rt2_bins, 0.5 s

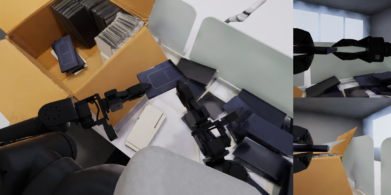R 421 123 291, 49 87 -2, -3 0 -100, 16. L 343 209 293, 87 -49 -6, -5 3 -100, 14. Camera 132 63 900, 27 20 -94, 59 -81 0

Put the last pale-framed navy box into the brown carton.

0 128 128 128 128 128 128 118 128 128 129 128 128 128 234
